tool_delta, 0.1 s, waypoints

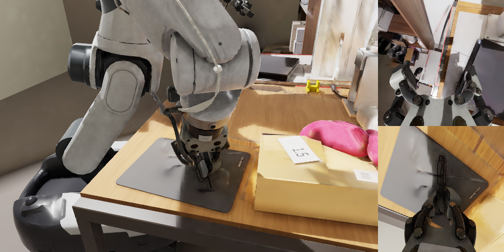R 9 310 441, -8 91 41, 98 0 19, 16. L 271 136 1305, 79 61 -3, -6 3 -100, 121. Camera 325, -2 46 89, 100 4 0

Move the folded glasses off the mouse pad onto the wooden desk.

R500500500500501501493
